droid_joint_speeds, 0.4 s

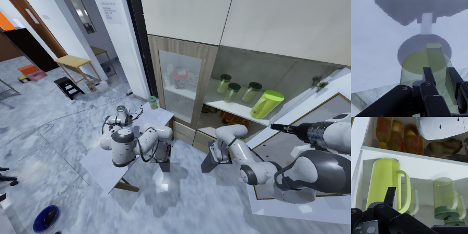R joints 9 -92 5 -92 -18 39 7, -164 -380 661, 62 -16 -76, 26 97 0, 89. L joints -12 -54 85 -154 82 141 -33, 238 699 162, 29 26 -92, -65 76 1, 21. Camera -454 136 1104, 63 2 -78, 2 -100 -1

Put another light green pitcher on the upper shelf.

[0.00, 0.00, 0.00, 0.00, 0.00, 0.00, 0.00, 0.00, -0.01, 0.01, 0.00, 0.01, -0.02, -0.01, -0.01, 1.00]
